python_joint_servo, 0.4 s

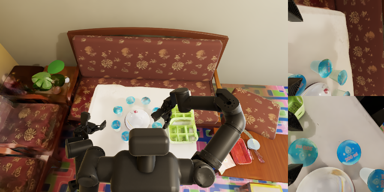R joints 64 -141 -48 -113 -32 10 53, 365 -82 118, -19 19 -96, 72 70 -1, 69. L joints 21 12 28 -153 -6 73 -49, 375 328 150, 78 -23 -58, -26 -96 3, 108. Camera -140 2 1232, 55 2 -84, 4 -100 0
right.servo_j([1.115, -2.465, -0.845, -1.968, -0.564, 0.169, 0.928])
right.gripper.move(0.069)
left.servo_j([0.364, 0.207, 0.486, -2.673, -0.098, 1.276, -0.847])
left.gripper.move(0.108)

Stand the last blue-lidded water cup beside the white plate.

right.servo_j([0.981, -2.241, -0.805, -2.013, -0.592, 0.124, 1.038])
right.gripper.move(0.070)
